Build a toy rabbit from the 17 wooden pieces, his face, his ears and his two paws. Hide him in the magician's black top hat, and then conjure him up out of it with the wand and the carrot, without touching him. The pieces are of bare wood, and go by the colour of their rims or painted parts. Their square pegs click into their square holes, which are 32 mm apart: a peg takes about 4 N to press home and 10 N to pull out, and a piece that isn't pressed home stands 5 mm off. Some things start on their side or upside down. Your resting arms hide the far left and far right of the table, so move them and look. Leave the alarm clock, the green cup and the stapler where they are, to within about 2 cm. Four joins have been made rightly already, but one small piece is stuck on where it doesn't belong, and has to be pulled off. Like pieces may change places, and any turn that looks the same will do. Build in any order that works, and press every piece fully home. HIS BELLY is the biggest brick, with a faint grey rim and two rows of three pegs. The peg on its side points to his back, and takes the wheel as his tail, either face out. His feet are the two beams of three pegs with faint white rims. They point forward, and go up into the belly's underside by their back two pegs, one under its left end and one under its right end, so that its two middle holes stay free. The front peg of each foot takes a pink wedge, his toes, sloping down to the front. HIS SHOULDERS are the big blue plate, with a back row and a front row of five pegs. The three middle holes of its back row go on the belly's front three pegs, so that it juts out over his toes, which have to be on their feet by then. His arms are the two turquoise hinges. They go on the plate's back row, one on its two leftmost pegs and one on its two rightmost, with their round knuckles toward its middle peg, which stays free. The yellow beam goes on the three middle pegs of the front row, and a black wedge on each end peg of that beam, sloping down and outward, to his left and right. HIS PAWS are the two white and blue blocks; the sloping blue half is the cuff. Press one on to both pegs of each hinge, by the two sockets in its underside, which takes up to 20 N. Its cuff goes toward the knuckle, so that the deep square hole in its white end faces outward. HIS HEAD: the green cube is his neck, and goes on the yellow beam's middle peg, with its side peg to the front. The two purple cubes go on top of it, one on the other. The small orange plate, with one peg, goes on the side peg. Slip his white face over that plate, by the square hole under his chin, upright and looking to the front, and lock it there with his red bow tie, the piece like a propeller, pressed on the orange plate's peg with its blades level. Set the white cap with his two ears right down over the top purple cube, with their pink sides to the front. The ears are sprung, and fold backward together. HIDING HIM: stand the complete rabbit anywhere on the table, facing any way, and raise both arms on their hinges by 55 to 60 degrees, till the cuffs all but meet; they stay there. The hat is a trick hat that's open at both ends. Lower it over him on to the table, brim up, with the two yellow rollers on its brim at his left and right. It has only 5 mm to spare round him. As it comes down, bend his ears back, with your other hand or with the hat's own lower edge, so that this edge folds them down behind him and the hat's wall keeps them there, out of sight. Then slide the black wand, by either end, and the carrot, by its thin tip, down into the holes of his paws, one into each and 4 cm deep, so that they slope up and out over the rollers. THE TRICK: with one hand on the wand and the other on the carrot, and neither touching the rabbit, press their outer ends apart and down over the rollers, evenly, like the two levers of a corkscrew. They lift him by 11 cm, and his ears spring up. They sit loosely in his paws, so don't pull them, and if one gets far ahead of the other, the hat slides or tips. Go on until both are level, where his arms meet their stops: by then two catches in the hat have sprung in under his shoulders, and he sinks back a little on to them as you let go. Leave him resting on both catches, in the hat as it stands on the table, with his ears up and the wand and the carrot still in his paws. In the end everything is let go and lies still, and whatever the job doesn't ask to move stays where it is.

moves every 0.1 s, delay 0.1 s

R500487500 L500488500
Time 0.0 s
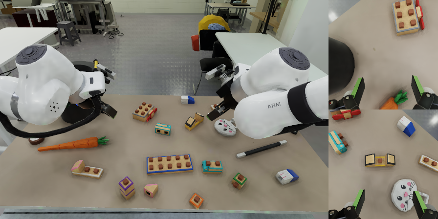C538 R549609384479584551576481562083e601503260 L445613388519586548585509449082e395504263

R500474500 L500476500
R500459499 L500460499
R501455499 L499456499
R502452499498506501500 L499454499499496500500
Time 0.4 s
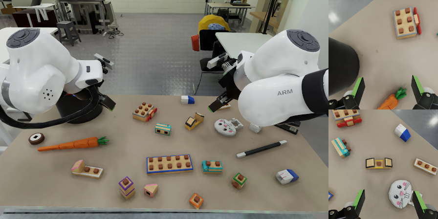C538 R549595384479583551576481562083e603503252 L445599388520585548585509449082e393504256

R503451498496512503500 L499453499498492499500
R508451494496514502500 L496452495498490499500
R512452491496515502500 L493452492497489499500
R520456486496516503500 L488455487498488499500
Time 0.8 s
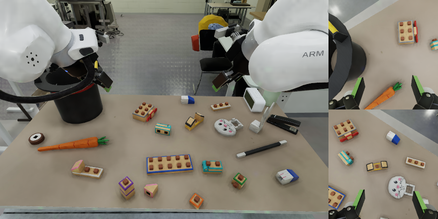C538 R552574382485585550588488546083e604506241 L443579386515586548592505461082e391506246

R523459482496516503500 L487456485498488499500
R529465478497516503500 L482461479498488499500
R531469475497516503500 L479463476498488500500
R530478476498514502500 L479471476499490500500
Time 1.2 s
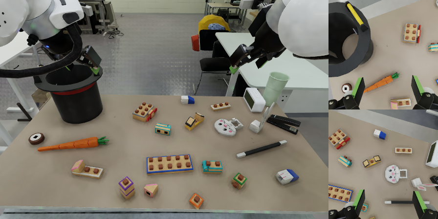C538 R563558374492587549597495524083e604510230 L436562378509587548598502478082e391510235

R526485480498512502500 L482479479499491500500
R521490484499510502500 L484486483499493499500
R514493490499506501500 L490490489500496500500
R512499490500505501500 L491496489500496500500
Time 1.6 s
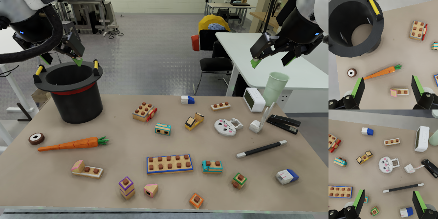C538 R572553367497588548599498510083e603515221 L430555371504588548599501488082e391514227

R512504491500505501500 L491501489500496499500
R514504491500505500500 L490502489500496500500
R510502492500504501500 L492500491500497500500
R508502494499503501500 L494501493
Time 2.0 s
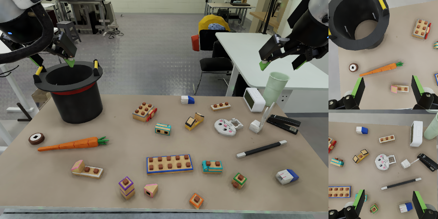C538 R576554363499588548600499503083e603518217 L426555367503588547600501493082e390516222

R507502495500503501500 L495501495500498500500
R506502495 L495501494
R506502495500503500500 L495500494500498500500
R506502495 L494500494500498500500
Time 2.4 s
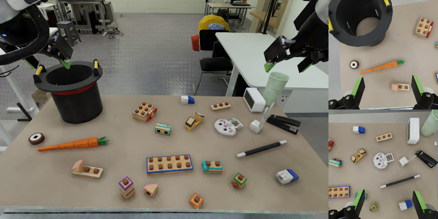C538 R579555362500588547600500500083e602519215 L425555366502588547600500496082e390517221

R505500497500502500500 L495500495
R503500498 L497500498
R501501499
hold
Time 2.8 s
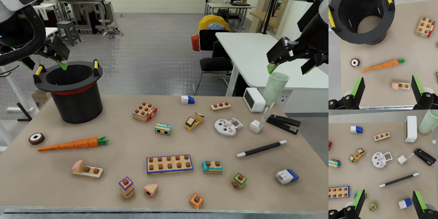C538 R580555361501588547600500498083e602520214 L423555364501588547600500497082e390519219

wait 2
R490494494498500500500
R480488490496500500500
R472497486494500500500
R473512488494501500500
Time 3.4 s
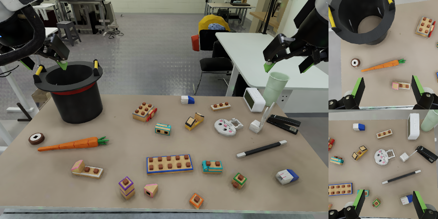C538 R573553357501590543600500498083e602519215 L423555364501588547600500497082e390519219

R478519491495500500500
R479519491496500501500
R479522490495500501500
R479526490494500500500
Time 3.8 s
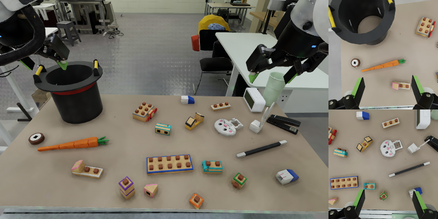C538 R564562352501593536600500498083e601518217 L423555364501588547600500497082e390519219

R480525491494500500500
R481526492494500501500
R481527491495500501500
R482528493496500501500
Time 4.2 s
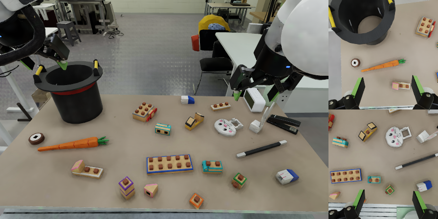C538 R556573349501596528600500498083e601516220 L423555364501588547600500497082e390519219

R483529493495500500500
R484529494494500500500
R485529495495501501500
R487530494495501501500
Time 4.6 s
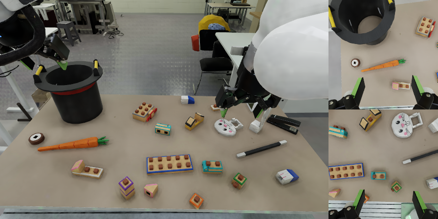C538 R550585346501598520600500497083e600513224 L423555364501588547600500497082e390519219

R488531494495500500500
R488531496495500500500
R489532497495500501500
R491533496495500501500
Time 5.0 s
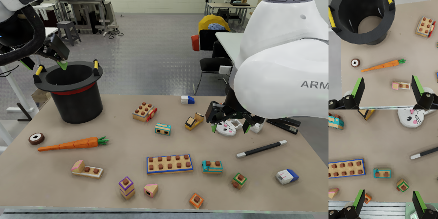C538 R546599343501599513600500497083e599510231 L423555364501588547600500497082e390519219

R491532497495500501500
R491532497495500501500
R492530498495500501500
R495518499
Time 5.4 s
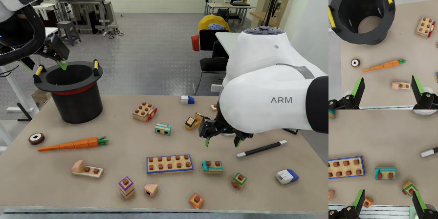C538 R543613342500600505600500497083e597507238 L423555364501588547600500497082e390519219

R496513499498500500500
R496514498
R496517499498500500500
R498513501
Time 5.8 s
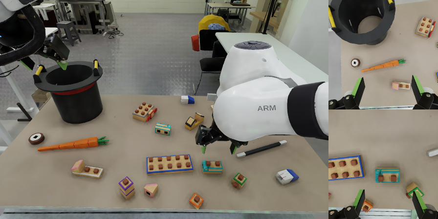C538 R541619341500600503600500497083e595505244 L423555364501588547600500497082e390519219

R499509500498500501500
R498508500
R497508500
R498507500499500500500
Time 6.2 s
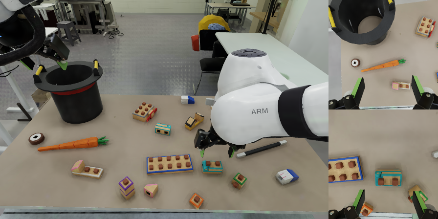C538 R541622341500600501600500497083e594505247 L423555364501588547600500497082e390519219

R499508499
R499507501
R499504501
hold
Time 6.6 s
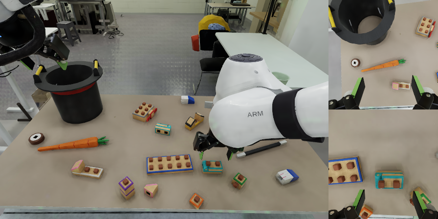C538 R541624341500600500600500497083e594504249 L423555364501588547600500497082e390519219

hold
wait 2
R500508501
R501517501499499500500
R501523500
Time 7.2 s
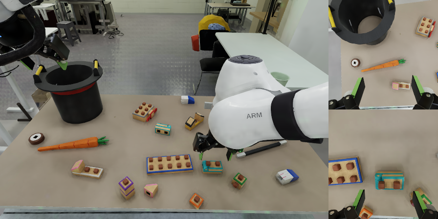C538 R541627340500600500600500497083e593504251 L423555364501588547600500497082e390519219

R501521501
R500515501
R500513500
R500509501
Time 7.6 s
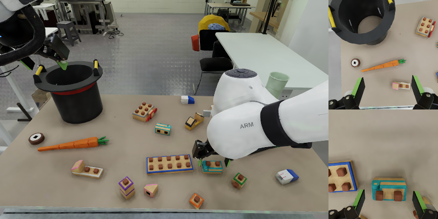C538 R541634341500600499600500498083e592503257 L423555364501588547600500497082e390519219

R500506501
R500502501500500500460
R500501500500500500460
R500501500500500500460
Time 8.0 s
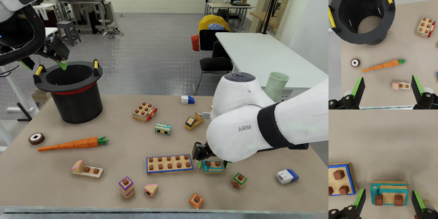C538 R541636341500600499600500498070e591503259 L423555364501588547600500497082e390519219

R500501500500500500460
R500501500500500500460
R500501500500500500460
R500501500500500500460
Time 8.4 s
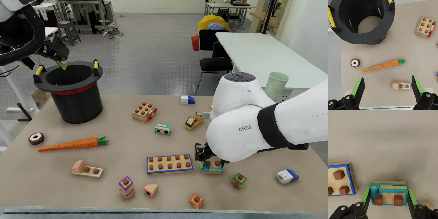C538 R541636341500600499600500498063e592503258 L423555364501588547600500497082e390519219

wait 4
R500497500
R500493500
R500485500
R500478499
R500475499
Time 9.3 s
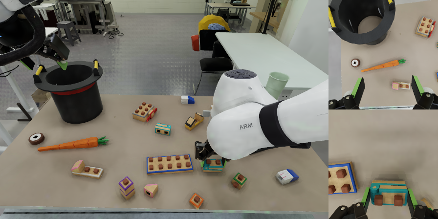C538 R541631341500600500600500498063e592503255 L423555364501588547600500497082e390519219

R500477498
R500486499
R500494498
hold
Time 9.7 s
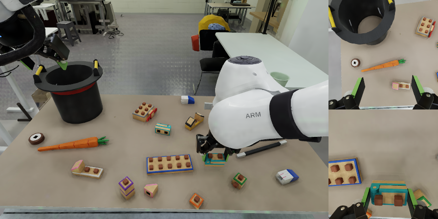C538 R541626341500600500600500498063e594504251 L423555364501588547600500497082e390519219

hold
R499498500
R499498500
R499498500
hold
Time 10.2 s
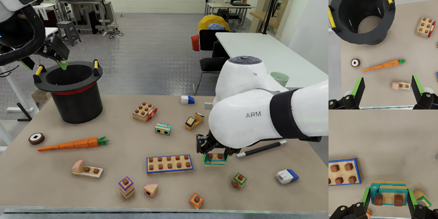C538 R541626341500600500600500498063e594504251 L423555364501588547600500497082e390519219

hold
hold
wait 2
R492492500500499500490
R484485500500497500490
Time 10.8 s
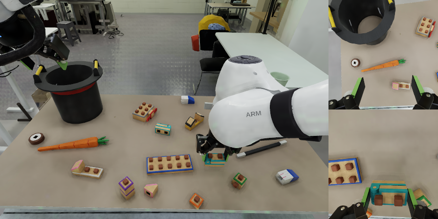C538 R540625341499600499600501499063e594504251 L423555364501588547600500497082e390519219

R473483500500497499490
R469489501500497499490
R477496502
R478500503500498499490
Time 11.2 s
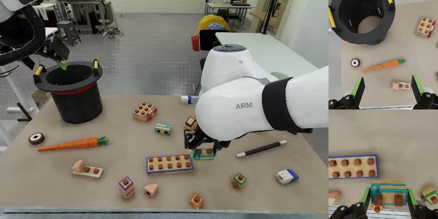C538 R529619341499600499600501503063e592504254 L423555364501588547600500497082e390519219

R476500503501497499490
R471501502
R484501503500499499490
R493508503
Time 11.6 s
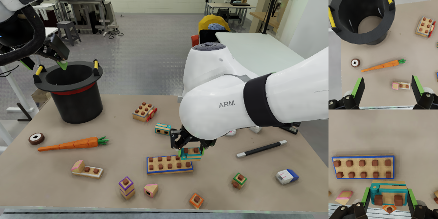C538 R520619342500600499600500507063e590503260 L423555364501588547600500497082e390519219

R495512501500499499490
R495514501
R496511502
R497508502501499500490
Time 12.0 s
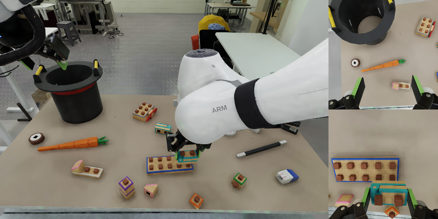C538 R518623342501600499600499508063e589503264 L423555364501588547600500497082e390519219

R497508501
R497508501
R497508502
R497507502
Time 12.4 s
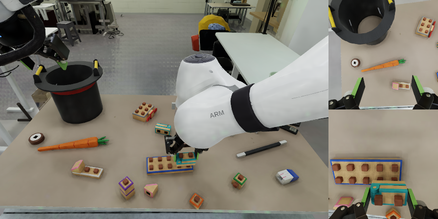C538 R517626342500600499600500509063e588503266 L423555364501588547600500497082e390519219

R498504502
R499501501
hold
hold
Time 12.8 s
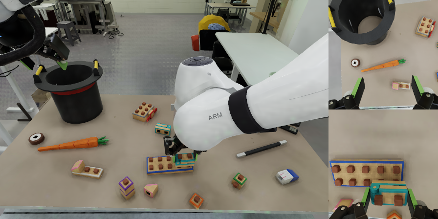C538 R517627342500600499600500509063e588503268 L423555364501588547600500497082e390519219

hold
R500502501
R500503501501499499490
R500504501
R500504501
R500503501
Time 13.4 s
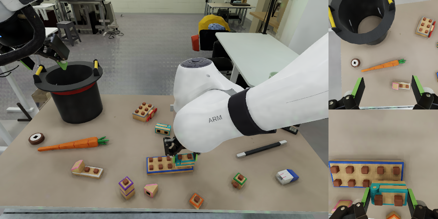C538 R517628342501600500600499510063e588504268 L423555364501588547600500497082e390519219

R499503501
R499503500
R500503500
R500503500
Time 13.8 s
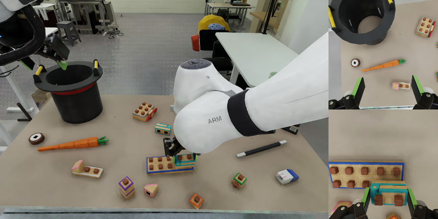C538 R517629342501600500600499510063e588504269 L423555364501588547600500497082e390519219

R500503501
R499503501
R500504501
R500503500
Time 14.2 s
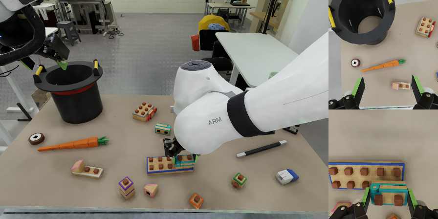C538 R517630342501600500600499510063e588504270 L423555364501588547600500497082e390519219

R500502500
R500504499
R501506498499500500490
R502508498
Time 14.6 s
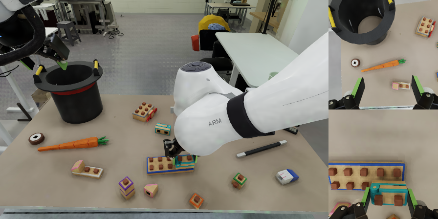C538 R517631342501600500600499510063e587504270 L423555364501588547600500497082e390519219

R503509497498500499490
R503509497
R503509497
R503508497
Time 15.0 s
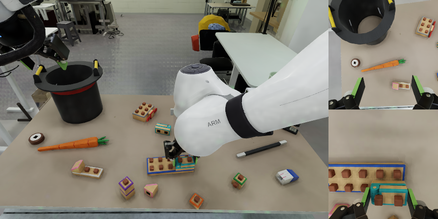C538 R517632342502600499600499510063e587504271 L423555364501588547600500497082e390519219

R504509496
R505511495
R505511495
R505511495
R505510495
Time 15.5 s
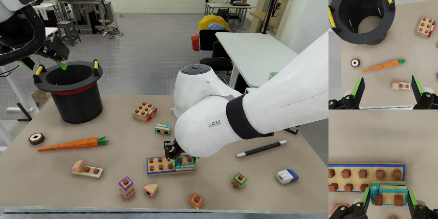C538 R517632342501600499600499510063e587504271 L423555364501588547600500497082e391518220

R505510495
R505510495
R505510495
R505510495
R505510495
R505510495
R505510495
R505510495
R505510495
R505510495
R502505498 L512493503
R500500500500500500490 L524486506499501500500
R500500500500500500514 L534487509497502501500
R500500500500500500509 L534493510496502501500
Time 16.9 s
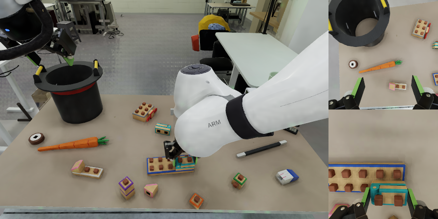C538 R517632342501600499600499510063e587504271 L431552366501589546600501495082e392516223

R500500500500500500510 L531497510
L530503508498501500500
L530510507498502500500
L532515509498502500500
